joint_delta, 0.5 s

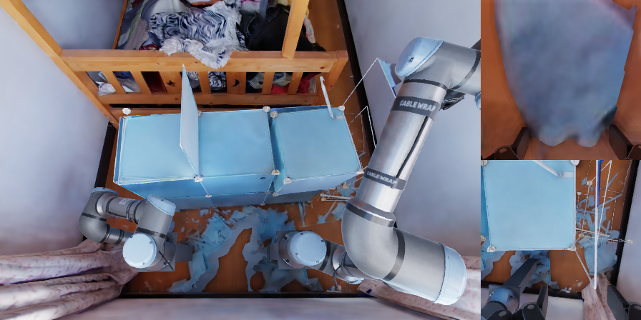R joints -112 -90 -61 -119 90 -28, 362 -592 1149, 0 0 -100, 11 -99 0, 66. L joints -15 -210 -97 31 86 -30, 197 461 1, 3 -12 -99, 97 25 0, 88. Camera -31 -54 1786, 37 -1 -93, -2 -100 0

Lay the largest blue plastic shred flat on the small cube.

R500500500500500500501 L494497500510496436500
